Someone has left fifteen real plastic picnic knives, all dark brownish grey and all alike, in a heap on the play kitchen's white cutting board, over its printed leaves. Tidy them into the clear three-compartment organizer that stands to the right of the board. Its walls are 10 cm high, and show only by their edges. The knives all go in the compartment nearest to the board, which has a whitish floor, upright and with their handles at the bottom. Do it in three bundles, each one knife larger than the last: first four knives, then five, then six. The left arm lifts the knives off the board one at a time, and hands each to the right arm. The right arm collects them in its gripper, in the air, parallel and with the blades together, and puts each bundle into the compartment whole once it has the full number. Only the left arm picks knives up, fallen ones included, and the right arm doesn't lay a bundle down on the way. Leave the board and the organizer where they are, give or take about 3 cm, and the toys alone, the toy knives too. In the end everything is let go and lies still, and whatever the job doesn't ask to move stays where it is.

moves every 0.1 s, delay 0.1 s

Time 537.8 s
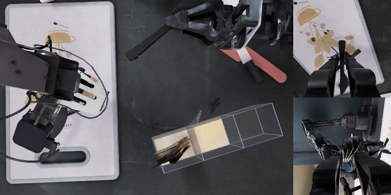C584 R511621287401500512500600500014 L471661268498600501593502464010

L507479510499477496500
L507479510499476496500
L507480510500476497500
L507480510500477497500
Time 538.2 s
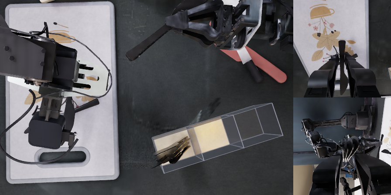C584 R511621287401500512500600500014 L470657271498600501600502492010

L507480511500477496500
L506479511500477496500
L506480511500477496500
L507480511500477497500
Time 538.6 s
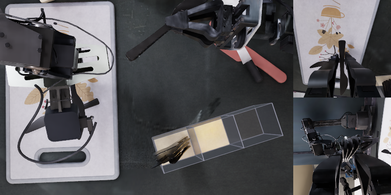C584 R511621287401500512500600500014 L470653274498600501598502520010

L508479510500477496500
L507479510500476496500
L507478510500476496500
L507478510500477496500
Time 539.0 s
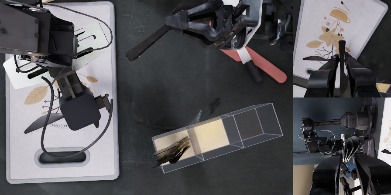C584 R511621287401500512500600500014 L470650276497600501588502547010

L508478510500477496500
L508477509500477496500
L509477508500477496500
L509476508500477496500
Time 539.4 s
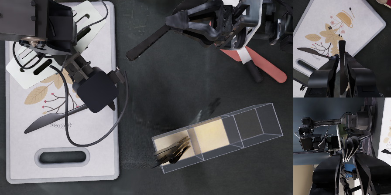C584 R511621287401500512500600500014 L470645279497600501571501570010

L509476507500477496500
L509476506500477496500
L509476505500476496500
L510476505500476496500
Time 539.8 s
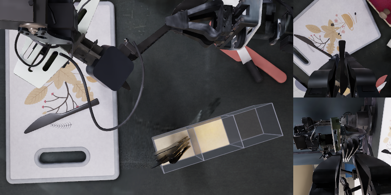C584 R511621287401500512500600500014 L471641280496600501548501588010

L510476504500477496500
L510476503500477496500
L510476502500477496500
L511477502501477496500
